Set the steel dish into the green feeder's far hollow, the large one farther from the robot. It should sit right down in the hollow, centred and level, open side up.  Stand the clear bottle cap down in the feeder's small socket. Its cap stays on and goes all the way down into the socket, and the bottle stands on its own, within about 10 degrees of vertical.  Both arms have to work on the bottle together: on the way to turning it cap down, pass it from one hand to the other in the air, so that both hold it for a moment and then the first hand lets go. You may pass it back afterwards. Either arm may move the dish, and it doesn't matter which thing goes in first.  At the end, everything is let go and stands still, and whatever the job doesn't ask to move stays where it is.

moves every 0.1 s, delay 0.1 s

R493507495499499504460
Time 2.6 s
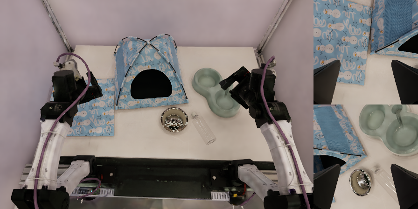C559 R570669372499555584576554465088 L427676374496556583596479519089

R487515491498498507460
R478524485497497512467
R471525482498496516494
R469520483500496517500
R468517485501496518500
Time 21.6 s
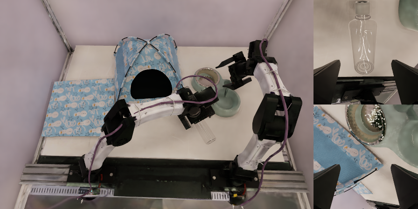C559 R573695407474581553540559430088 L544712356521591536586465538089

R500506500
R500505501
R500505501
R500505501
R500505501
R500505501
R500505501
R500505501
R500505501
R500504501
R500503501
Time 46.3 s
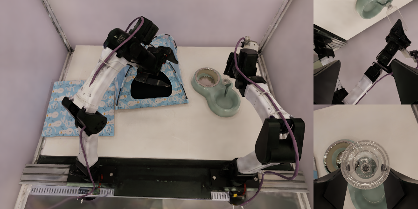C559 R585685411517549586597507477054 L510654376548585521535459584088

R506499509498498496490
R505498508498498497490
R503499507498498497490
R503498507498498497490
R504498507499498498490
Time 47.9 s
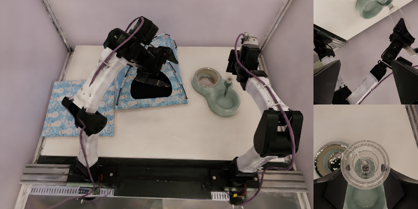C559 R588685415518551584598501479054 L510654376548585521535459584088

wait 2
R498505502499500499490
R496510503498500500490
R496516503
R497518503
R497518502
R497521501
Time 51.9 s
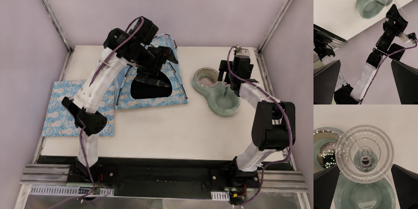C559 R587703414518556581598499479088 L510654376548585521535459584088

R497477485504500500500
R495469470
R492462457
R491463453
R493471455
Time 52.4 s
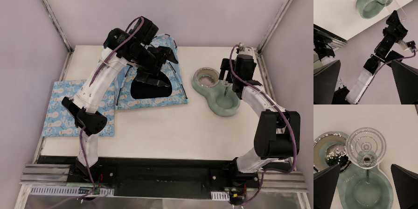C559 R585690408516549586598502481088 L510654376548585521535459584088

R497487461494502499500
R500499465491503499500
R501507473491503498500
R502507479493502498500
R503505485495502498500
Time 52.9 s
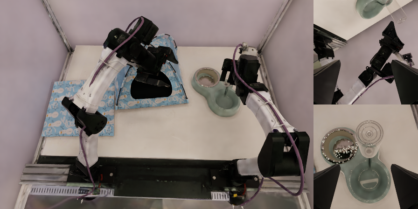C559 R583685401516551585598502481088 L510654376548585521535459584088

R503503487497502499500
R503502488497502499500
R503501488498502499500
R503501489498502499500
R502503492
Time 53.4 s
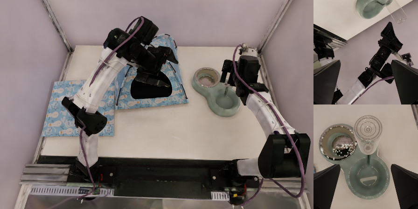C559 R583684399517552584598501480088 L510654376548585521535459584088

R501505496
R500506498
R500505500
R500503501
R500502502
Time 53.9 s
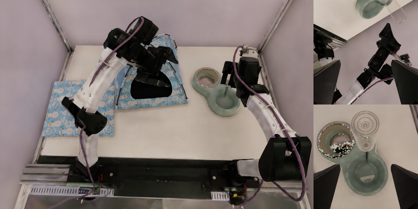C559 R584685397518553583598500479088 L510654376548585521535459584088

R500501502
R500501502
R500501502
R500501502
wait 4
R500498501
R500498501
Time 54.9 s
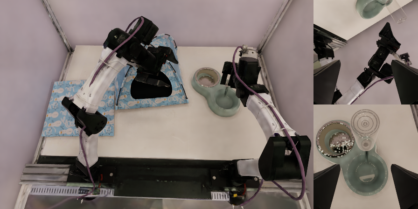C559 R584686397518554583598500479088 L510654376548585521535459584088

R500498501
R500498501
R500498501
R500498501
R499498501
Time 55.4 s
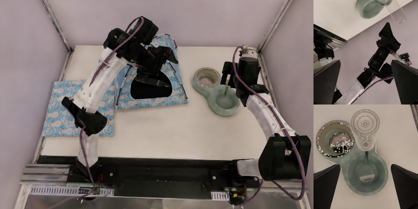C559 R584686397518554583598500479088 L510654376548585521535459584088

R499498501
hold
hold
hold
hold
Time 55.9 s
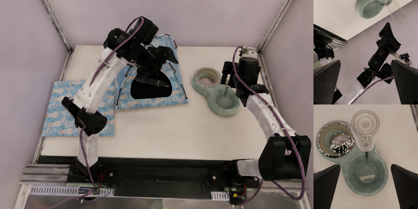C559 R584686397518553583598500479088 L510654376548585521535459584088

done
